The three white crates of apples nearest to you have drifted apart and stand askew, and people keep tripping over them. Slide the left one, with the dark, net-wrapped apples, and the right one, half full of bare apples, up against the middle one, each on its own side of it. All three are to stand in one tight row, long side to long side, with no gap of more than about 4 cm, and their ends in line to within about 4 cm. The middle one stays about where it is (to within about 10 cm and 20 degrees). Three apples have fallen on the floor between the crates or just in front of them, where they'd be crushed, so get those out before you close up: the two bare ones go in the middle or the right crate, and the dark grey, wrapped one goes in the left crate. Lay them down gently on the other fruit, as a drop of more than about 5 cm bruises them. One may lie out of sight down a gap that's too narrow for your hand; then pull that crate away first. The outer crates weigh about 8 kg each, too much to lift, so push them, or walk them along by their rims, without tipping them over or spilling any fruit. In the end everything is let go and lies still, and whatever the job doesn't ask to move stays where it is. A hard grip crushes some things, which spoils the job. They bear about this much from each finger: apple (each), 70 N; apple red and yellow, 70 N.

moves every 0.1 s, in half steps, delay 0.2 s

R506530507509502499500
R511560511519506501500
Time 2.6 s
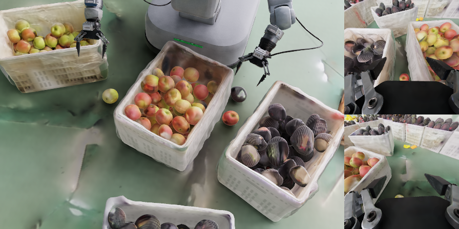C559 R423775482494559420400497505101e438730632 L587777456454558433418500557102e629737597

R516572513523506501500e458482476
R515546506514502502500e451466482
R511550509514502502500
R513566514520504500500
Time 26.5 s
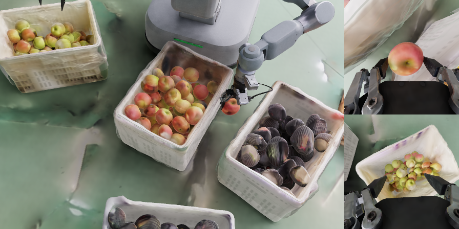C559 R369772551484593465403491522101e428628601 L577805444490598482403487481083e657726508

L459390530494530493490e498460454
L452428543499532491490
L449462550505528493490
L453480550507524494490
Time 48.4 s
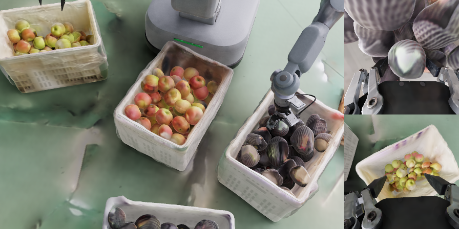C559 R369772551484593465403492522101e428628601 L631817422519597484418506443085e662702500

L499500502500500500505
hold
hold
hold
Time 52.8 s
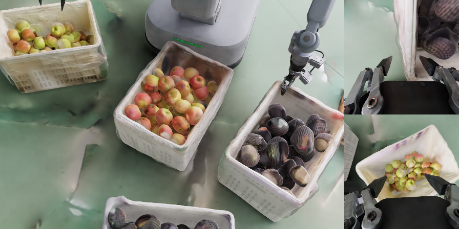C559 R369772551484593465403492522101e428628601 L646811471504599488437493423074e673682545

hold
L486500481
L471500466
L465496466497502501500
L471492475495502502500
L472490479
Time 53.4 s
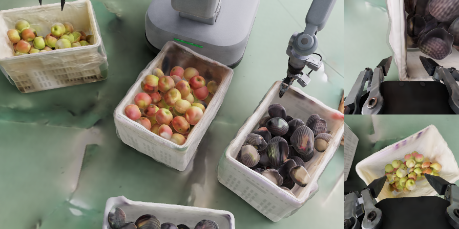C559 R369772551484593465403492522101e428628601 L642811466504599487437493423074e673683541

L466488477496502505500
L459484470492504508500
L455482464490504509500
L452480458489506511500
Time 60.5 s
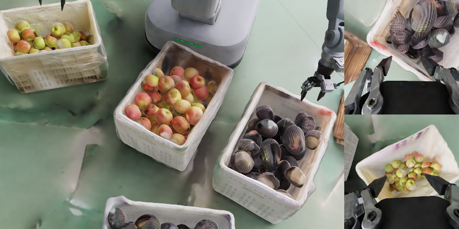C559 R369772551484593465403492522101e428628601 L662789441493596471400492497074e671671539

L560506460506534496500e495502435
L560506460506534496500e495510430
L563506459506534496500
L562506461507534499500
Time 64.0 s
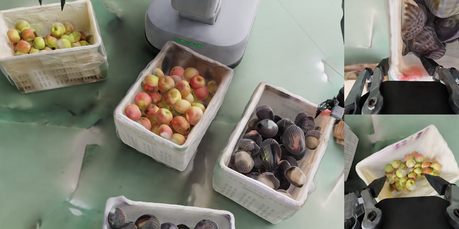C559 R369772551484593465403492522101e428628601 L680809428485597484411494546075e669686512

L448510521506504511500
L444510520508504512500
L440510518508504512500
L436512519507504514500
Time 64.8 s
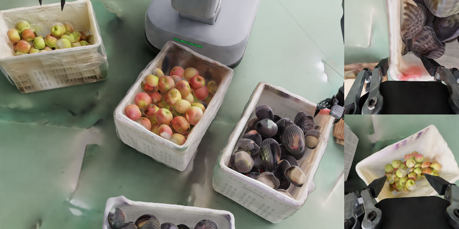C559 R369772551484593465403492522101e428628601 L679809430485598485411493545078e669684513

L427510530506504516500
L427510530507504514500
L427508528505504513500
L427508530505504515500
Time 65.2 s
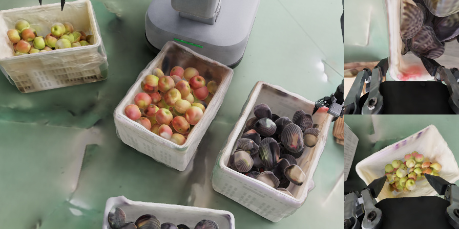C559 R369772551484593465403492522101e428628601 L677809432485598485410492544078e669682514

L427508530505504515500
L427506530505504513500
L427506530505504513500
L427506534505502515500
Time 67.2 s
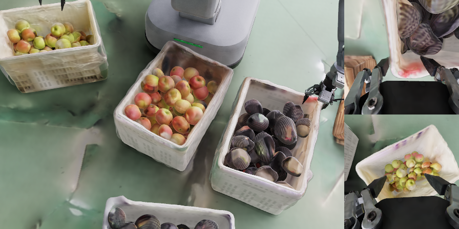C559 R369772551484593465403492522101e428628601 L669807446484597484409492540078e668668519

L447506519506504511500
L447508519506504511500
L447508519506504511500
L447508519505504513500
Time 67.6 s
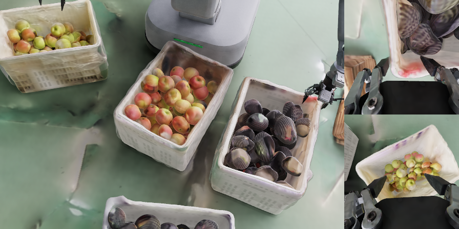C559 R369772551484593465403492522101e428628601 L669807446484597484409491540078e668667519

L447508519505504513500
L447506519505504513500
L447506519506504511500
L447508519506504511500
L447508519505504513500
L447508519503504512500
L447508519505504513500
L448508519506502511500
L448508519506502511500
L448508519506504511500
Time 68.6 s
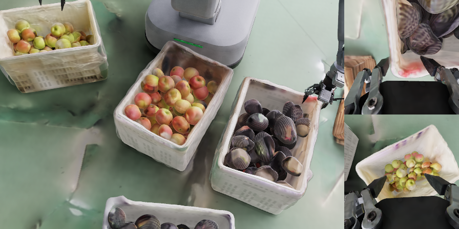C559 R369772551484593465403492522101e428628601 L668807446484597484409491540078e668667519

L448508519506504511500
L443504522506500511500
L439502522506498511500
L435502525505500513500
L435502525503502512500
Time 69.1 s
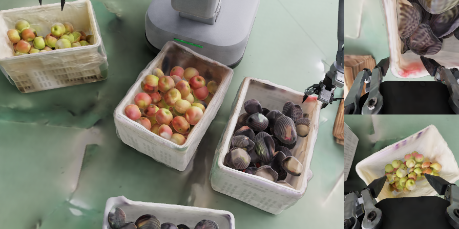C559 R369772551484593465403492522101e428628601 L668807447485598484408492538078e668666519

L435502525503502512500
L433502526505502513500
L433502526505502513500
L430502527503502512500
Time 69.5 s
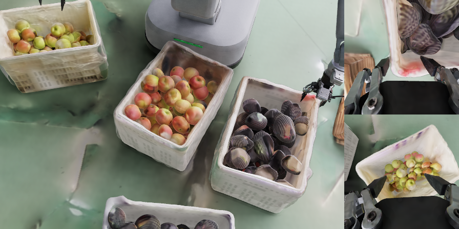C559 R369772551484593465403492522101e428628601 L667806449485598484407492537078e668665520

L429500529503502512500
L415498536505500515500e492476499
L419498538505502515500e493478497
L387494552507500520500e491466501
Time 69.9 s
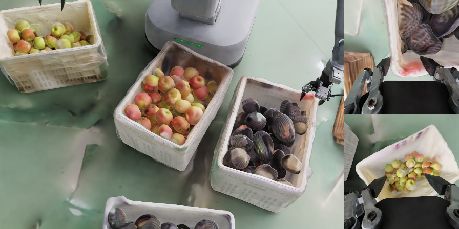C559 R369772551484593465403492522101e428628601 L669807449487598483407494536075e667663521

L412498545507504514500
L376492563509502521500e489462506
L410498553506504516500e490472498
L431500530503504512500
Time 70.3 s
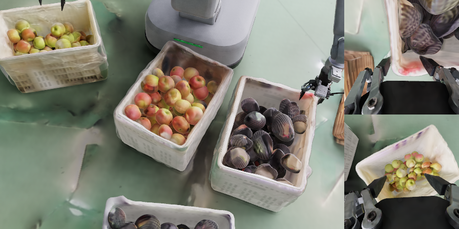C559 R369772551484593465403492522101e428628601 L663805455486598484406492534076e667661521

L435500525503502512500
L436502523503502512500
L439502522503502512500
L437502521505502513500
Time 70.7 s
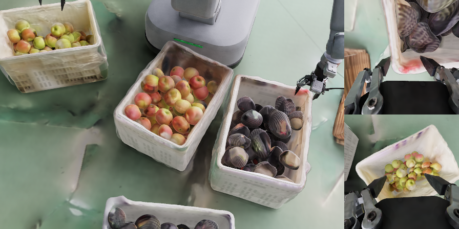C559 R369772551484593465403492522101e428628601 L661805457486598483406492534077e666657521

L460502512502502510500
L481502505502502505500
L493500501501502503500
L492500503
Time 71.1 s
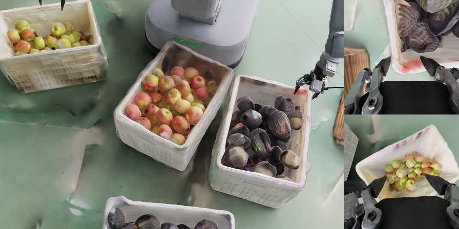C559 R369772551484593465403492522101e428628601 L661805458485598483406492533077e665656521

L503500503499500502500
L511500505498500499500
L517500505
L520498504500500496500
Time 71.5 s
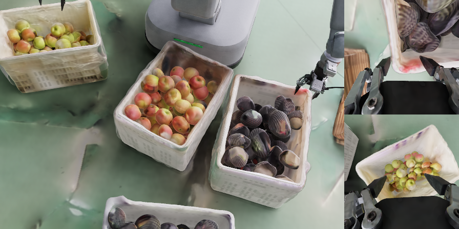C559 R369772551484593465403492522101e428628601 L661805458485597483406491534075e665656521

L520498504
L518500508
L521500511502500496500
L524500510
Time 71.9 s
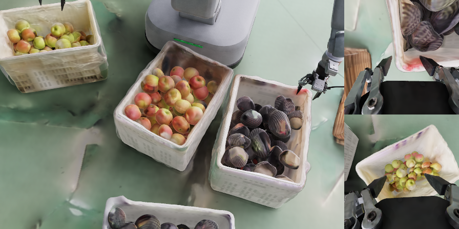C559 R369772551484593465403492522101e428628601 L663804458486597482406492534075e665656521

L522502509502498494500
L518502510
L512502512
L511502511
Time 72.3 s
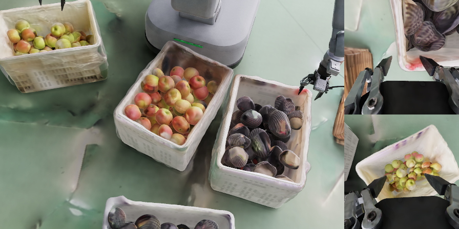C559 R369772551484593465403492522101e428628601 L665804457487597481406494533075e665655522

L511502511
L500500500500500500500
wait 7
L509456499
L517412496
L504408458
L476430427500500500500
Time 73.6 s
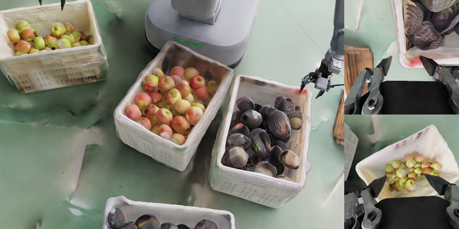C559 R369772551484593465403492522101e428628601 L668796458488598483406494533074e664653523

L465458414500500500500
L473476415e496512457
L474488422500498500500e494514448
L479490426
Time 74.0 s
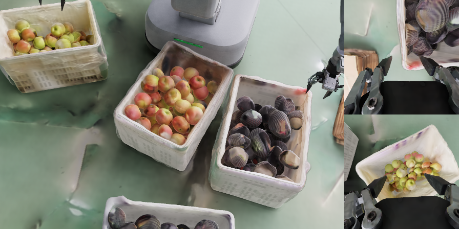C559 R369772551484593465403492522101e428628601 L663787444488598483405494532074e663651522

L476494423501500498500
L477494421e499534456
L476494418e494530452
L480496424497498501500
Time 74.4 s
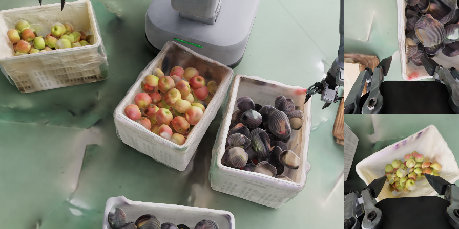C559 R369772551484593465403492522101e428628601 L659786430490598485405495531074e663657513

L477500425
L480500424496500500500e477508442
L480504424494502500500
L480504424493502501500
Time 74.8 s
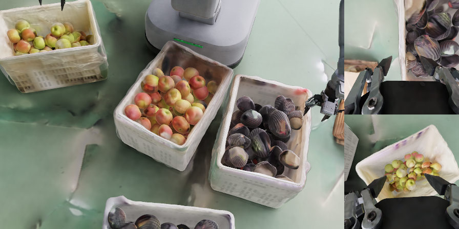C559 R369772551484593465403492522101e428628601 L655785415490598484405495530074e661661503

L480506424490500502500e465500440
L480508424490500502500e454490433
L485510428491502501500
L484512430490502502500
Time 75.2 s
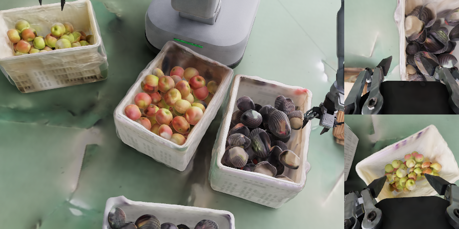C559 R369772551484593465403492522101e428628601 L651786400488597478405496531074e655663492

L483512428490502502500e453508441
L480510424488502502500e449510440
L485512427491502501500
L484514430493502501500
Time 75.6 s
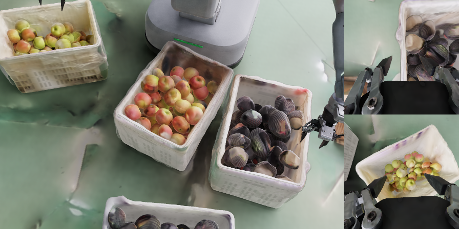C559 R369772551484593465403492522101e428628601 L648788386487595471406497533074e646665481

L482512425491502501500
L482524429493502501500
L483538437
L489540443
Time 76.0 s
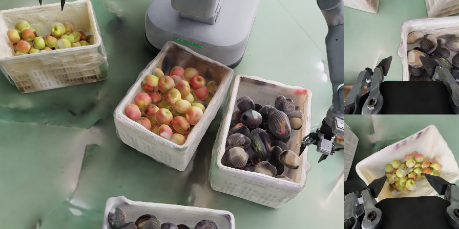C559 R369772551484593465403492522101e428628601 L644792372485593467406497534074e637672471

L492540462
L500540478
L498538490
L495524491
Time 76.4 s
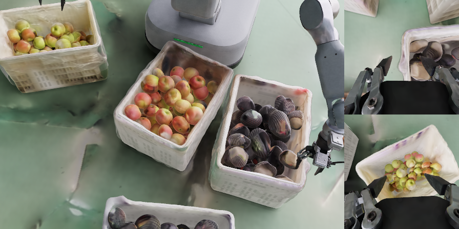C559 R369772551484593465403492522101e428628601 L643800365486593467406497534074e630683464

L494518493
L493518495
L493518497
L491516496
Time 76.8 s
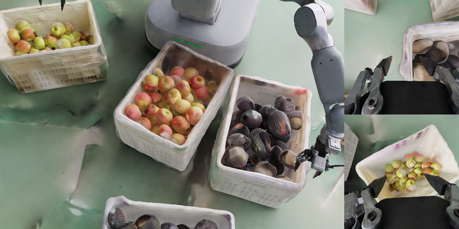C559 R369772551484593465403492522101e428628601 L643805364486593467406498534074e628689463

L493514497
L493514497e485512494
L493512497e483512493
L498512499
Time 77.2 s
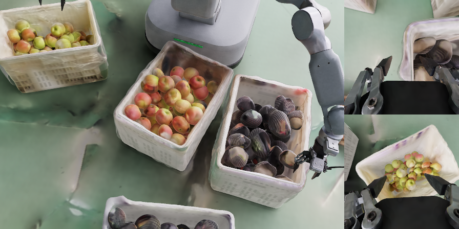C559 R369772551484593465403492522101e428628601 L642807364485593466406497533074e626692462

L498508499
L494504498
L492502499
L494500500
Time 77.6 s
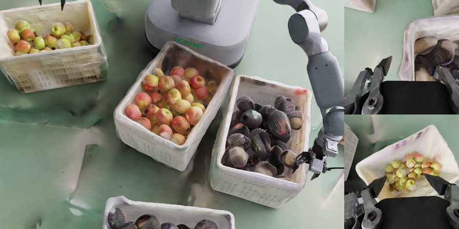C559 R369772551484593465403492522101e428628601 L643809364486593467406498534074e625693462

L494500500
L494498498
L494500498
L496500498
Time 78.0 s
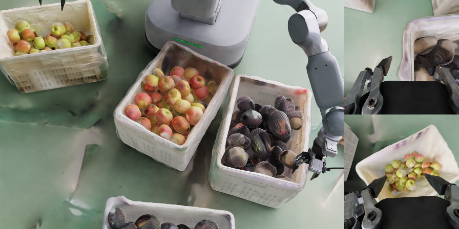C559 R369772551484593465403492522101e428628601 L643809364486593467406498534074e625693462

hold
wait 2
L478500506
L458500508
L448500506503502503500
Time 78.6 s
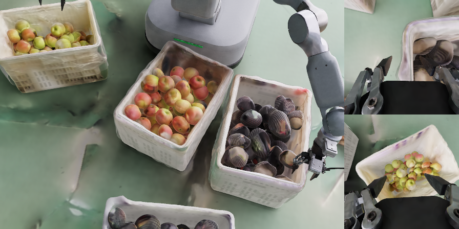C559 R369772551484593465403492522101e428628601 L642809364486593466406498534074e625692461

L457500504502502505500
L464498498500502504500
L457496495501502507500
L447494493501504509500
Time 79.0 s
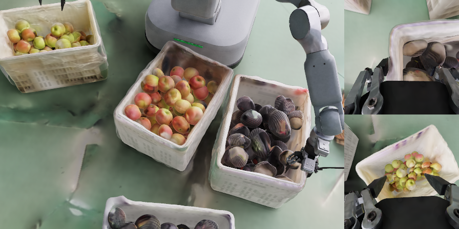C559 R369772551484593465403492522101e428628601 L635809364485593467406497534074e624688461

L435494490500506511500
L430492490501506513500
L425492492501506513500
L421492493498506514500
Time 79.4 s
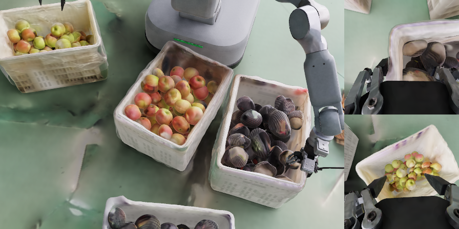C559 R369772551484593465403492522101e428628601 L635809364485593468406497534076e624688461

L414490494500508515500
L409490494499508517500
L403488489499510517500
L401490487502510516500e467500486
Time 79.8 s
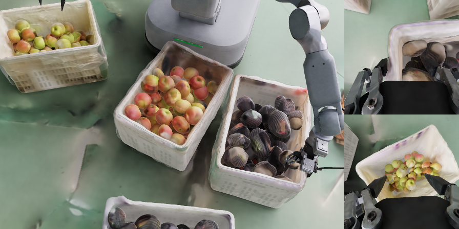C559 R369772551484593465403492522101e428628601 L634809364485593467406497534078e623688461

L403490487503510514500e463502484
L405490488501510513500
L408490492500510515500
L410490492500510515500
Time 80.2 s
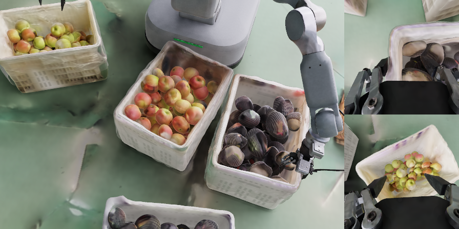C559 R369772551484593465403492522101e428628601 L628808363483593468407496537078e620688459

L407490493501510513500
L401488493501510513500
L396488493503512514500
L400488495502510516500
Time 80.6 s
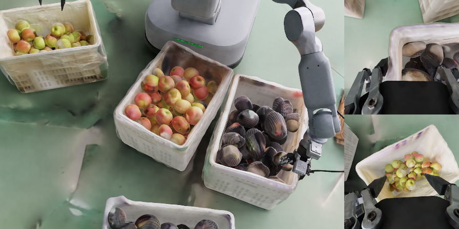C559 R369772551484593465403492522101e428628601 L625808362482593469408495539078e619688459

L408490496501510513500
L412492498501510513500
L405490495503510514500
L396490495503512514500
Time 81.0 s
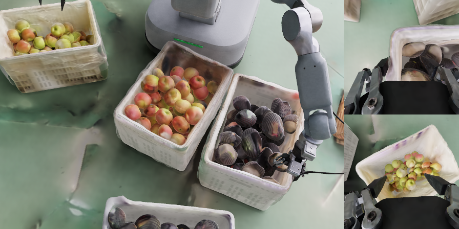C559 R369772551484593465403492522101e428628601 L621807361481593469409495541078e617688458

L389488495502512516500
L376488496501514518500e462492486
L376488496502514516500e460492487
L361484496502514520500e458490487
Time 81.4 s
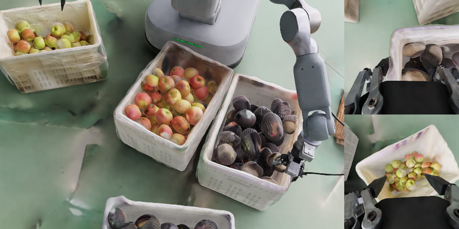C559 R369772551484593465403492522101e428628601 L618807360481594471410495543078e615689457

L364486497501514518500
L377484498500512520500e469490491
L354482501501514522500e465484490
L372482500502514520500
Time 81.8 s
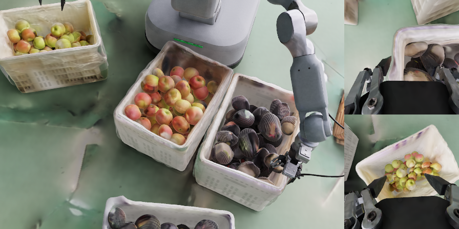C559 R369772551484593465403492522101e428628601 L615807360481594471411495545076e612689456

L398486500504510517500
L420490503503508512500
L407490504503510512500e471500492
L408490502503510512500
